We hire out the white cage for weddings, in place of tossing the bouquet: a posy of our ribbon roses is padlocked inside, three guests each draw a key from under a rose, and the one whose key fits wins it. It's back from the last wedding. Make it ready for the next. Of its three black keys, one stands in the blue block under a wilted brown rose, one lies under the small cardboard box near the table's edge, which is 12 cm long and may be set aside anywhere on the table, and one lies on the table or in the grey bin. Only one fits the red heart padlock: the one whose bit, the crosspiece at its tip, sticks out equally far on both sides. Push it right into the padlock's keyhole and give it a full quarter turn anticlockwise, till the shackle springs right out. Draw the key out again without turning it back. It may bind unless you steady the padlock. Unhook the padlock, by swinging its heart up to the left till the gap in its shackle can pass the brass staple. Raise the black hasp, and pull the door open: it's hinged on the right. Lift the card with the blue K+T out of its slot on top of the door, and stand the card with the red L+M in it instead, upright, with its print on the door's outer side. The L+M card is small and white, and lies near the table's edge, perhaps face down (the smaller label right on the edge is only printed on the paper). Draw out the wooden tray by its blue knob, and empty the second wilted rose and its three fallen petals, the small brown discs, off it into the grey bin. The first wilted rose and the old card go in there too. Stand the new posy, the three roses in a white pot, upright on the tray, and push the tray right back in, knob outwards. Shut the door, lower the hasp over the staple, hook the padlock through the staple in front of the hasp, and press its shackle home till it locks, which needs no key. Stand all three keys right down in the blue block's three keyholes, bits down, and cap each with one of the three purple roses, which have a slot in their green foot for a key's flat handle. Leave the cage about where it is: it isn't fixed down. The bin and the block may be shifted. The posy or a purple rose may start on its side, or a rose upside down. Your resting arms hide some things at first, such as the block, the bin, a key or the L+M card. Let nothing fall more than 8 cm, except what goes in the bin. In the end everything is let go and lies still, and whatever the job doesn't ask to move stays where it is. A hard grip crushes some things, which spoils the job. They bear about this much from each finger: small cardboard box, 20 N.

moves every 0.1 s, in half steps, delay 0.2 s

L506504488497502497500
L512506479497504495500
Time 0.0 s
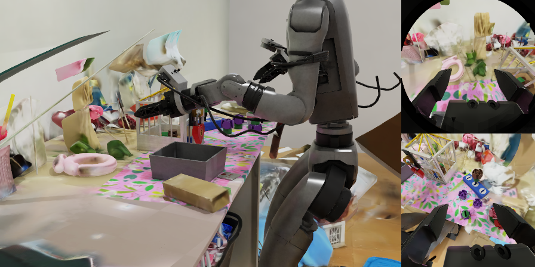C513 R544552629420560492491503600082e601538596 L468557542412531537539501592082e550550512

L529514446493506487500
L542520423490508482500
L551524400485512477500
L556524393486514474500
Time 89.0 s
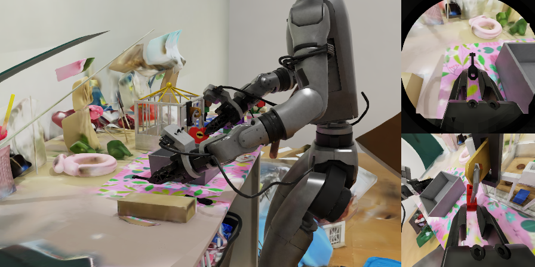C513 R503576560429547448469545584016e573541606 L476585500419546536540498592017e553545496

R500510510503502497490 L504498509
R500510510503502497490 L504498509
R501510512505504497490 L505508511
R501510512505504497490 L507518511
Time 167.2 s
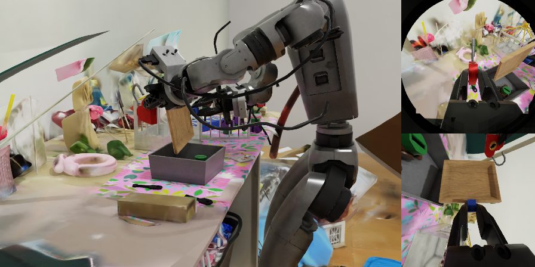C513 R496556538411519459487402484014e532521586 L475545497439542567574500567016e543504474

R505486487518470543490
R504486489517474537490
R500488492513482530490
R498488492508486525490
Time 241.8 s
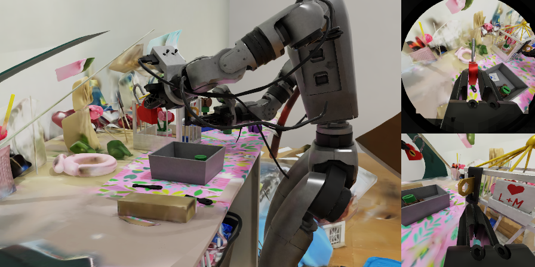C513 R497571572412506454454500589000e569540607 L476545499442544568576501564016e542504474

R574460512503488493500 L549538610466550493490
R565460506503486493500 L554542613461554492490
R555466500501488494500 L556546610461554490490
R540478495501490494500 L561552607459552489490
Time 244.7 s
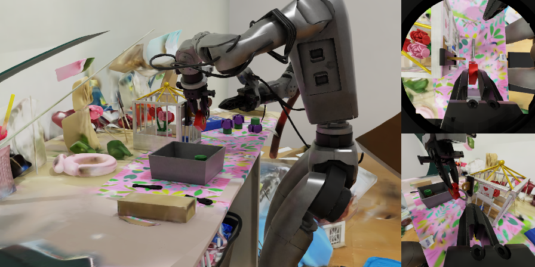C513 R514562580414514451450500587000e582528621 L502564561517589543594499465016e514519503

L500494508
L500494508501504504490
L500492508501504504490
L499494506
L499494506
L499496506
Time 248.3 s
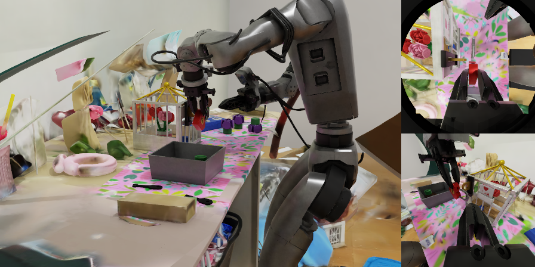C513 R514562580414514451450500587000e582528621 L502564561514591538593500464016e513518505

L497500503
L495500503
L491500504
L488500503
L489500505
L487502505
L485502505
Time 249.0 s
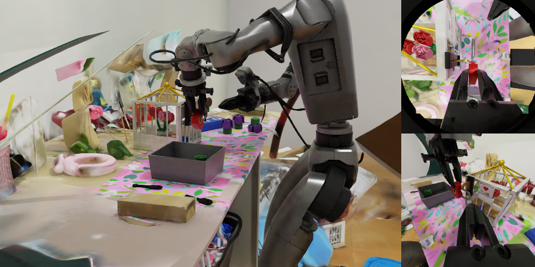C513 R514562580414514451450500587000e582528621 L500563562514591538593501464016e513517506

L483500506
L482500504
L484500504
L490500502
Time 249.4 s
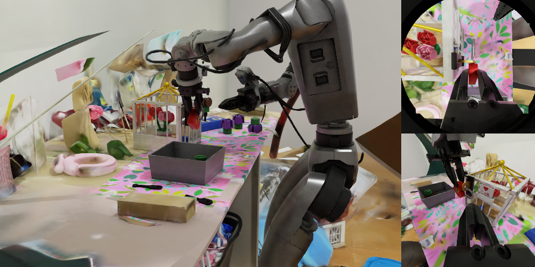C513 R514562580414514451450500587000e582528621 L498563563514591538593501464016e512517508

L494500501
hold
hold
hold
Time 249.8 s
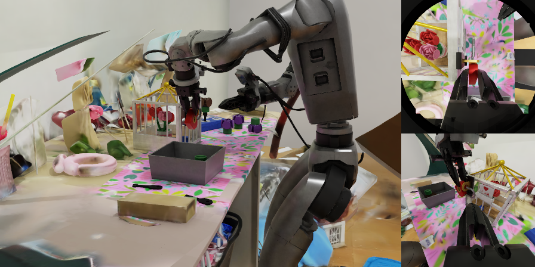C513 R514562580414514451450500587000e582528621 L497564564514591538593501464016e512517509

hold
R492500502500508500500 L497500497
R484502502500516500500 L496502493
R467504499500528502500 L493504489
R455504500500536502500 L493506485
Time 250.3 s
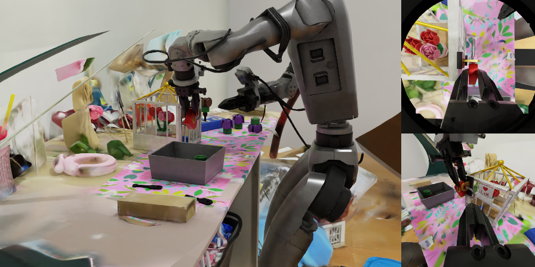C513 R513562580413514453452500588000e582529620 L496563564514591538593501464016e512517508

R447506502502542502500 L495506485502498498490
R446506506502544502500 L495508487
R452506505502540502500 L498506490
R458508505504536501500 L499502496
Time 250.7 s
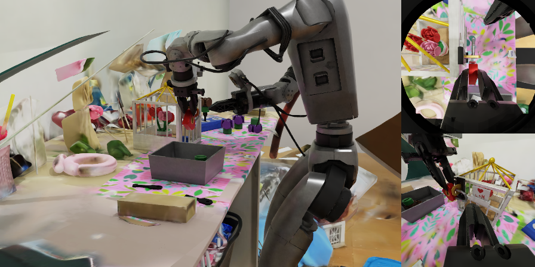C513 R506563580405513473473502596000e580534615 L495564562514591539593501464016e512517507

R470506496504524501500 L499502496
R478504486504512501500
R486502483
R487500478
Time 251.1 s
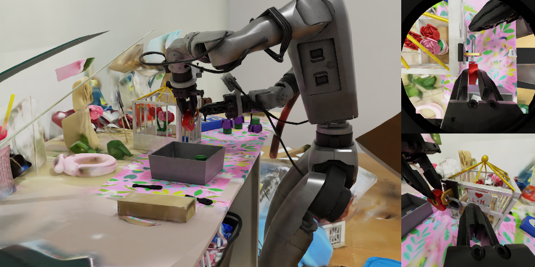C513 R499564579401513492492501600000e577540608 L495564561514591539593501464016e512517507

R491500477
R493502479
R493500479
R493500477
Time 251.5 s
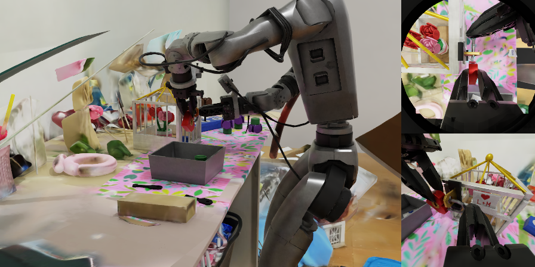C513 R497565577401513494494500600000e575541606 L495565561514591539593501464016e512517507

R492498475
R494498475 L503498503
R496498480 L503498503
R499496488
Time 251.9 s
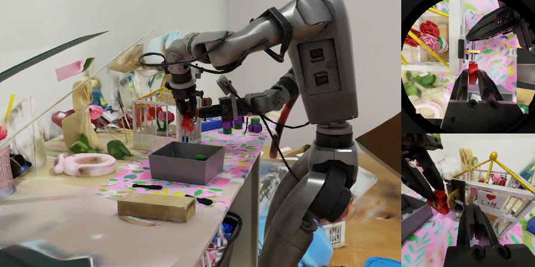C513 R496566575401513495495499600000e574542604 L495565561514591539594501465016e512517506

R498496492
R498494492
R498494492
R498494492
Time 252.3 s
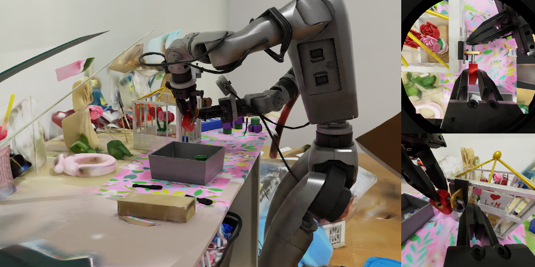C513 R496566574401514494494499600000e573542603 L495564561514591539593501464016e512517506

R498494492
R498494492
R500494492
R501496494
R499498496
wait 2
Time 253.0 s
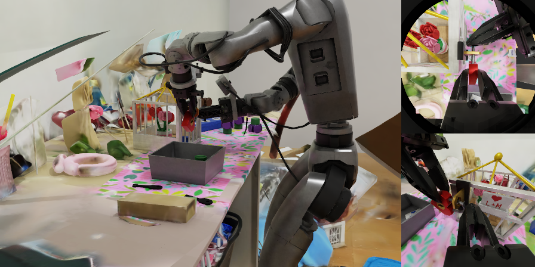C513 R496566574401513494493499600000e573542603 L495564561514591539593501464016e512517507

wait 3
R499498494
R498500492 L501500504
R496500491 L501500506
R495500489 L504498507
R497500486 L504496509
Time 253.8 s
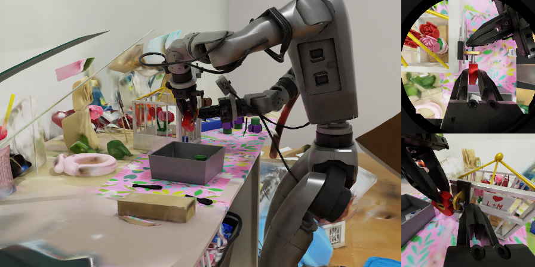C513 R496566573401513494494499600000e573543603 L495565561514591539594500465016e512517507

R496500482 L504496509
R498500484 L504498509
R499500486 L502498510
R499498486 L502498510
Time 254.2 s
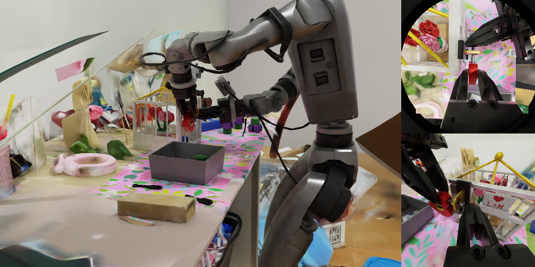C513 R495566573401513496496498600000e572543602 L495565561514591538594500466016e512517507

R499498486 L502498510
R499498486498494500500 L502496510
R501498485498494500500 L502496508
R500496484498494500500 L502496508
R500496484498494500500 L502498508
R499496486498494500500 L502498508
R499496486 L502496508
R503496493 L501498504
R507494503498494500500 L500498502
R513492513 L498498500
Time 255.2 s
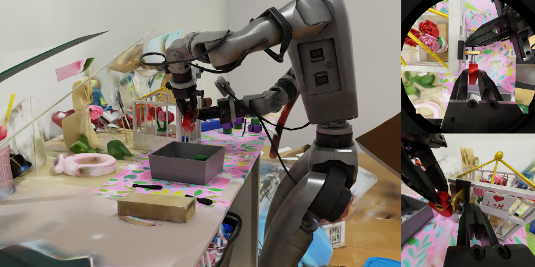C513 R495566573401513496496498600000e572543602 L495565561514591538594500466016e512517507

R516492525 L500498498
R526492533 L497500497
R533492538 L497500495
R541492536 L496502493
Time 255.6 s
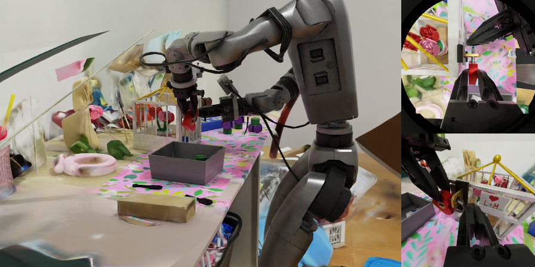C513 R497565575401512492491498600000e575542605 L495564562515591539593501463016e512517507

R543490529 L496502493
R534492523 L496502493
R524492517 L496502493
R513494511 L496502493
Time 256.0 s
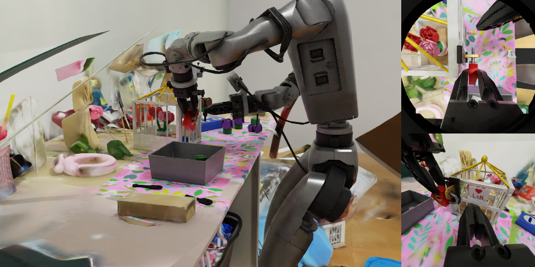C513 R504564580401513492491499600000e581539609 L495564562515591539593501463016e512517507

R507498511 L496502493
R502500508 L497502495
R502502508
R502502508
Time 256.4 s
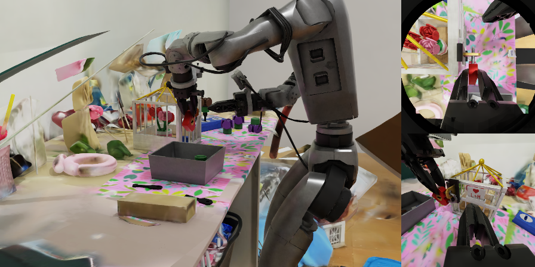C513 R506563580401512491491500600000e583538610 L495564561515591539593501464016e512517507

R502502508
R502502508
R502502508
R504502507
R503502505
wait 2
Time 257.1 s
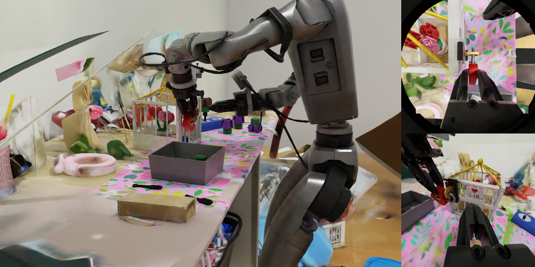C513 R506563581401512492492500600000e583538610 L495564561514591539593501464016e512517507

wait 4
R501500512500506500514
R501502522500514498507
R504504552497530497511
R507504576496544493506
R508506601494556491518 L500502500508500498490
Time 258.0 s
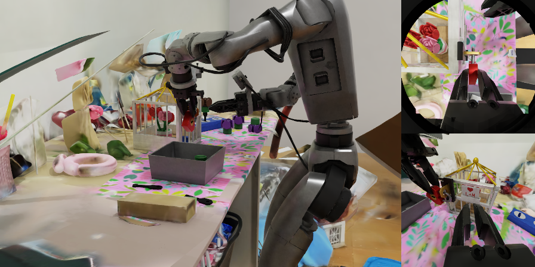C513 R507563583401513496496499600008e584538610 L495564561514591539593501464016e512517506

R509506613493564489514 L500504500515500495490
R511508621493568489521 L497506503528500490490
R513510620493568489514 L497504505538502485490
R515510611494562491517 L497506505546502484490
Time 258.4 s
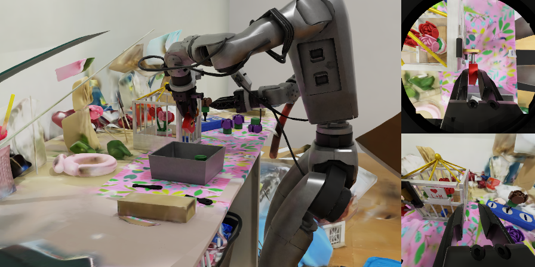C513 R509564601406517530530500595029e586538609 L495566560516588544594500465016e514519505

R515510601496558491511 L497506505546502484490
R511510586496548491512 L497504505546500484490
R510510570496540493507 L497506505546500484490
R507508550497526495506 L499504504544500484490
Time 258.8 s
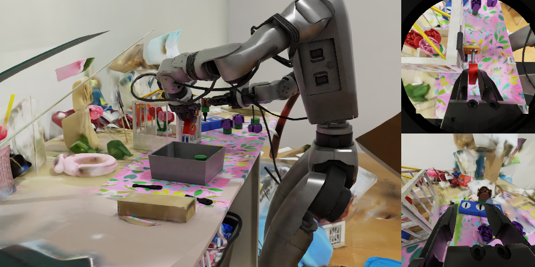C513 R511564620424522561562500578050e585539608 L495568561525573564593499464016e517524502

R505506532497518495500 L499504504542500484490
R502504516499510496500 L499502504530500489490
R500504508 L498500502521500493490
R498504502 L500500500512500497514
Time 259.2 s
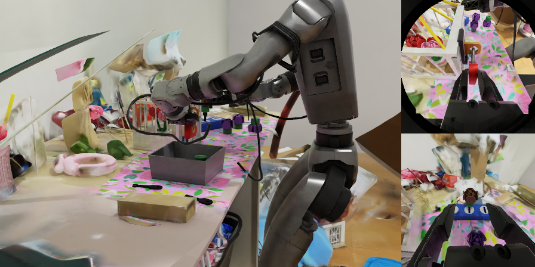C513 R512565627434525571573499568057e583540608 L495569561531553579593498464016e519529505

L503498503506500499513
L503498503502500500510
L507500503
L506504501
